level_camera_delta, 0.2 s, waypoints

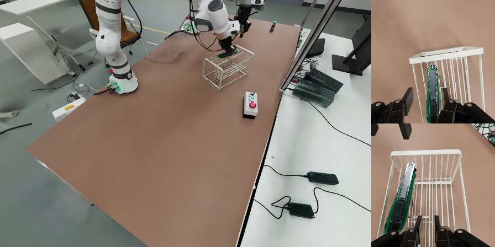R 287 547 986, 43 84 32, 59 0 -81, 22. L 355 481 1102, 1 100 1, 46 0 -89, 48. Camera 757, -1 80 59, 100 1 0

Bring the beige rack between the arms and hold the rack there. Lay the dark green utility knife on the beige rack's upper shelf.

R486475491500500501501 L500500500500500500499
